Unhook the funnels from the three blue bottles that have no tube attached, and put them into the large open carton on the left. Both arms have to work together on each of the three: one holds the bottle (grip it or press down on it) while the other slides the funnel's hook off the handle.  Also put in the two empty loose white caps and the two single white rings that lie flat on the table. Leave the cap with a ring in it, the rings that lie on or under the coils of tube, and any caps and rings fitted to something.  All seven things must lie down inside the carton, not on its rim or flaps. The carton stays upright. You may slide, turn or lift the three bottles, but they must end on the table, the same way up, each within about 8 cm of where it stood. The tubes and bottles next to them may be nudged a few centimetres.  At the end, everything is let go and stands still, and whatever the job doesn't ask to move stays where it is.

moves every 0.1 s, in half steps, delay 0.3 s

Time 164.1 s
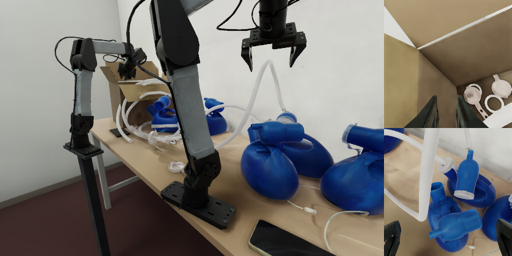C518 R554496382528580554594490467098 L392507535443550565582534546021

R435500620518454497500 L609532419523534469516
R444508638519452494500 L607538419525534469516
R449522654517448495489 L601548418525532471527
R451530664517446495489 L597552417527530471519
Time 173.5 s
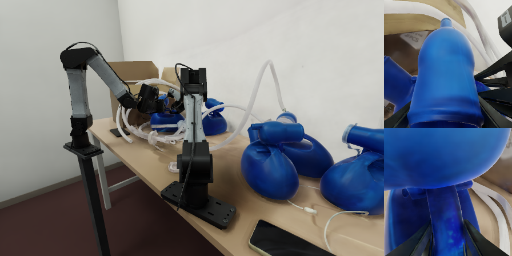C518 R470555500432556548541474588031 L457545489521517596597485481053

R504512491494498499490 L507484507501500494490
R504512491494498499490 L507484505503500493490
R502512489494498499490 L505484503503500493490
R500512490494498499490 L505484503503500493490
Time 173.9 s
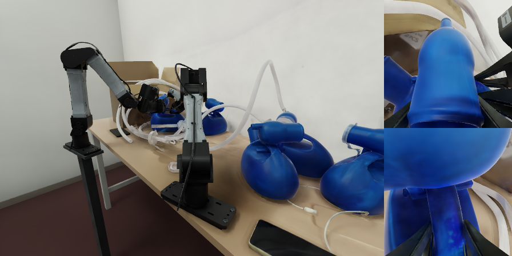C518 R470555500433556549542474587031 L457545489521517596597485481053

R500512490494498499490 L505484503503500493490
R500512490494498499490 L505486503503498493490
R500512490494498499490 L504486501503498493490
R500512488494498499490 L502486502503498493490
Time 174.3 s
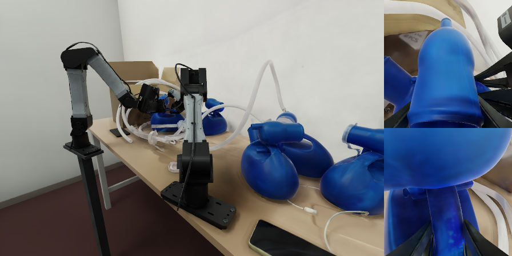C518 R471555500433556549542474587031 L457545489521517596597486481053

R498510490494496501490 L500486500501498494490
R498510490494496501490 L500488500501498494490
R499506492498498500490 L498494490500498498490
R499502496498500500490 L496502480500500502490
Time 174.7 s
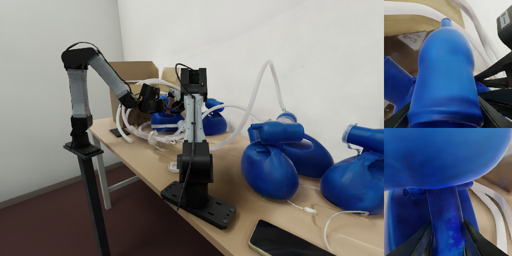C518 R471555501433556549542474587031 L458544490521517596597486481053

R499504494 L490504467500498502490
R499504492 L482506459500494500490
R501506494 L480510447
R501504496494504501490 L479512441
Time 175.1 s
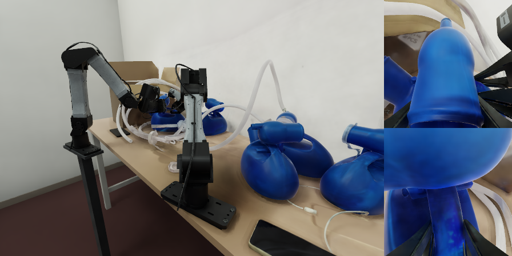C518 R471554501433555549541473587031 L458544489521517596597487481053

R503506495494506501490 L473514442
R504506497494506501490 L467514443499496506490
R504506497494508499490 L463514444501496508490
R506506499492508499490 L461512444502496510490
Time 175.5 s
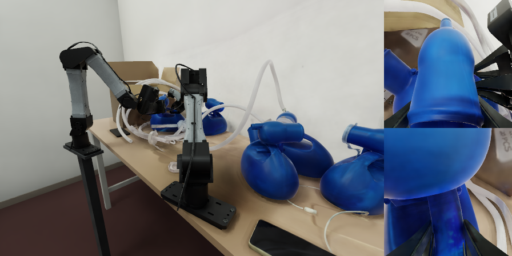C518 R470554500431554548539472588031 L458545483520516597597485482053

R506506499492508499490 L458506449502494512490
R506506497492508499490 L457502455503494516490
R506506497494506499490 L457496465504494520490
R504506497494506499490 L454500474503498528490
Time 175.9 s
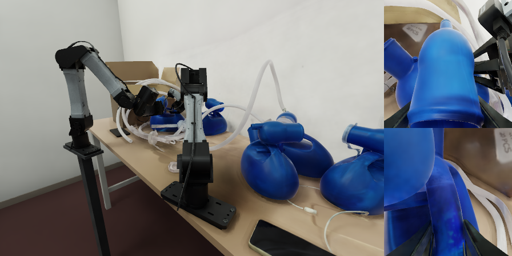C518 R470554500431554548539472588031 L457544475522516596596482481053

R504506497494506499490 L454498482504500532490
R506506497494506499490 L455492488504502532490
R506506497494506499490 L452490495503502530490
R504506497494506499490 L448492495503502530490
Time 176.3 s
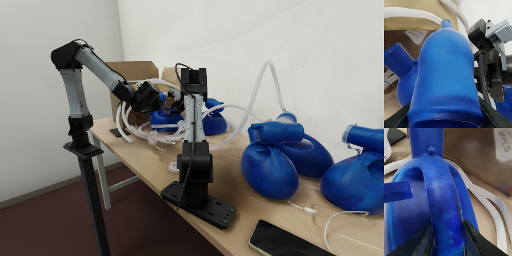C518 R470554500431554548540472587031 L457538470521515597595475483053

R504506497494506499490 L449494497503502530490
R504506497494506499490 L451496497503502528490
R504506497494506499490 L461508497503502530490
R504506497494506499490 L469522496504502532490
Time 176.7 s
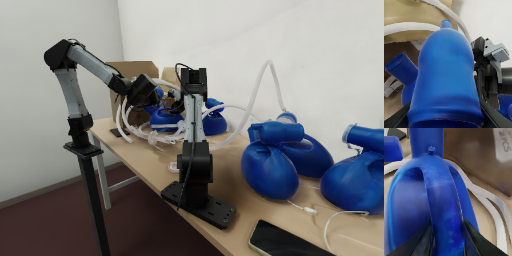C518 R470554500431554548540472587031 L453530470522515597595473483053

R504506497494506499490 L475532496505502536490
R504506497494506499490 L477536494503502536490
R504506497494506499490 L477536494502502534490
R503506495494506499490 L477536494502502532490
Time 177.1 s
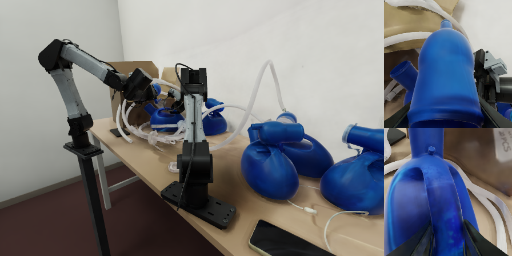C518 R470554500431554549540472587031 L451527470522514597594471483053

R503506495494506499490 L479534496503502530490
R503506495494506499490 L481530497503502526490
R504506497494506499490 L482528499502500522490
R504506497494504499490 L486522501501500518490
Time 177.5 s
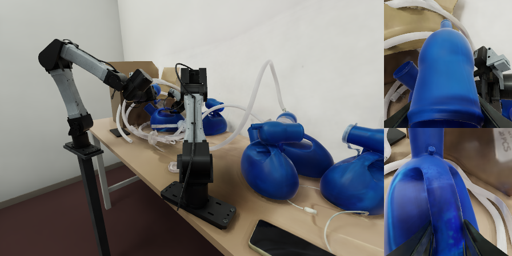C518 R470554500431554549540472587031 L450527470522515596595476482053

R504506497494504499490 L490514500502500512490
R504506497494504499490 L494510499501500508490
R504506497494504499490 L498506500
R504506497494504499490
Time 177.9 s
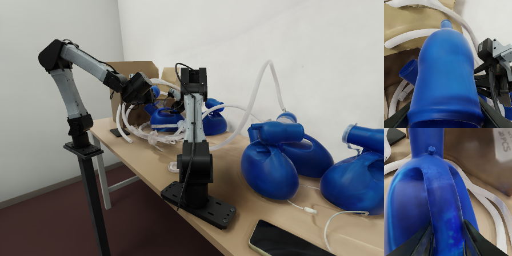C518 R470554500431554549540472587031 L448530470521516596597483482053

R504506497494504499490
R504506497494504499490
R504506497494504499490
R504506497494504499490
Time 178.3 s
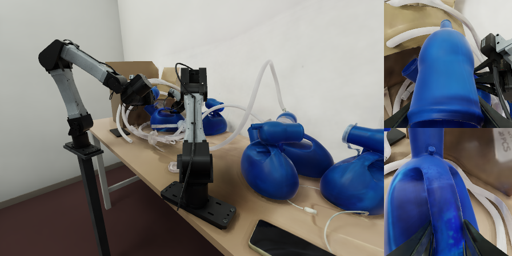C518 R470554500431554549540472587031 L448531469521516597597487482053

R503506495494504499524 L492480510496504511490
R504506497494504499524 L483464519490506524490
R503506495492504499522 L471438530482512536490
R498484500 L465416539477516541490
R505470493 L456406547473520542490
R512458486 L450410548470524544490
R516440475 L448418550468528545490
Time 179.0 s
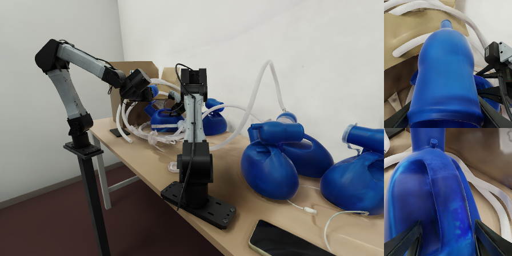C518 R471557500433557548541474588053 L445526473519521596598496481053

R517424462 L448422548467530541490
R522406453 L448430548468530536490
R526386453507500503500 L449432546471530532490
R544372463511508502500 L451440544473530527490
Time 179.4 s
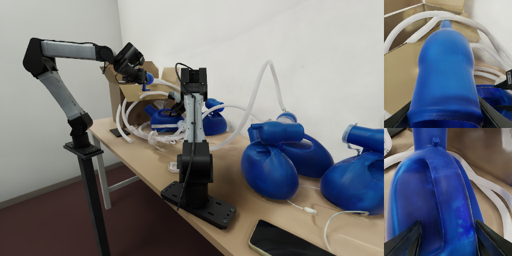C518 R471557498433558546540476588054 L435508484517535592597509478053

R560364475513514502500 L457448544474530523490
R580370483514520501506 L462458548474530523490
R593382487514522501506 L466462549475530521490
R601394487513524502510 L467470555477532518490
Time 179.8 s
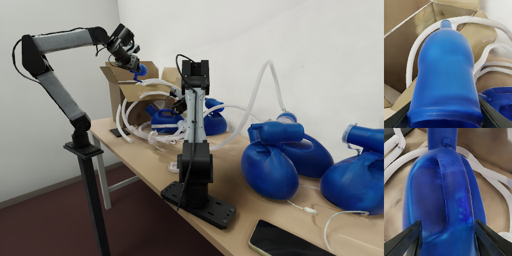C518 R476553491435562544542482589054 L423495495514548587594520474053

R600400490513524502507 L467476561479532516490
R600404490513524502511 L464488570479534516490
R598404490514524501507 L465494578479536516490
R598404492516524501511 L463506584478538514490
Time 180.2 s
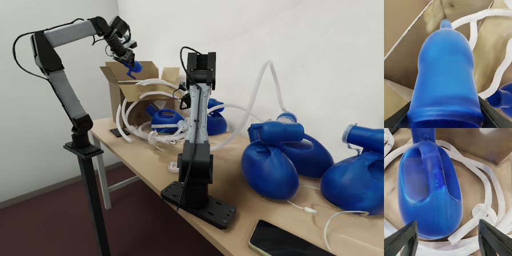C518 R491545489442563551552481583064 L413489508510559580590528468053

R598402492518522499507 L461514588478538514490
R593404495518522499506 L461530586478538512490
R593408497520522496500 L467540585477538510490
R587414500522520496500 L475556576479536508490
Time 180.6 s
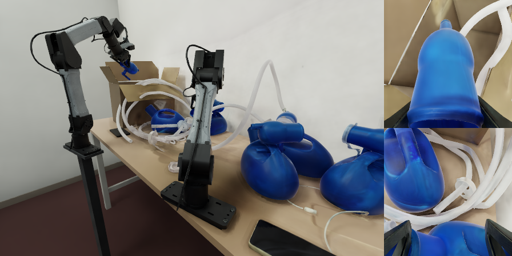C518 R509543487450565557564484575080 L399491526506572570584534457053

R582420501522520496500 L480562569481532506490
R574426505521518494500 L489568553480530504490
R570430505521516494500 L494562546484526501490
R563434509523514492500 L498562535486524499490
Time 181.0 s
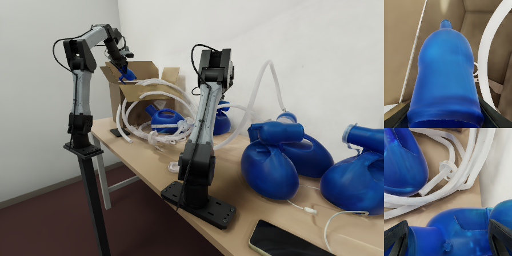C518 R521543486455566560570484570082 L391500540505580559576535446053

R569442512523516490500 L503562526485522497490
R572446513522518488500 L506562521487520494490
R572452515520518486500 L508568519485518495490
R572456515519518484500 L507564515486516492490
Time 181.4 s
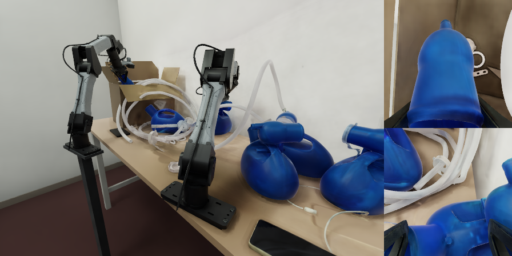C518 R525542485455565561573487567082 L386513547505587548569532435053

R572458515519518484500 L509554517488512492490
R570458516519516482500 L510536512492508489490
R568458516521516482500 L512524510496506489490
R566460516521516480500 L513510506500504488520
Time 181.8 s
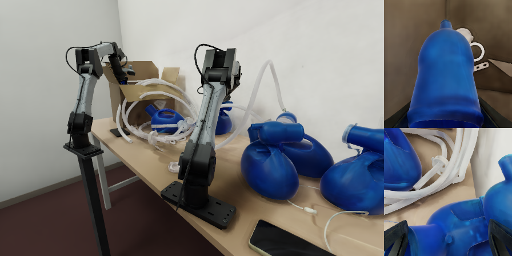C518 R527542484455564562575489566082 L385525549504592538563527427053

R564460517521516480500 L513504504502504487520
R564458519521516480500 L513498506501504486518
R564458519519516480500 L513492504503504485500
R564458519519516480500 L515490503503502485500
